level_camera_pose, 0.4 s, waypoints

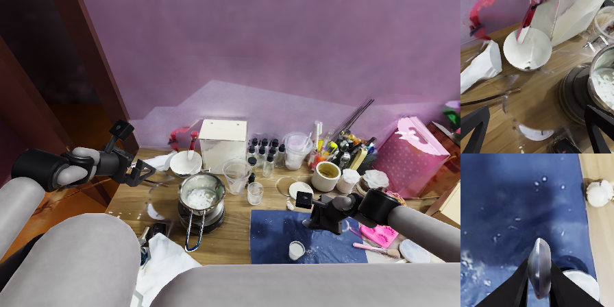R 249 654 335, -33 94 11, 28 -1 96, 16. L -252 471 421, 44 68 58, 82 -5 -56, 89. Base. Camera 685, 0 71 70, 100 1 0
R562664334467594511528499596016 L437618355544568558582495444089 B500500500

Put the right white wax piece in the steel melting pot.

R561659333467594510528500596000 L434617354555563554572496431089 B500500499
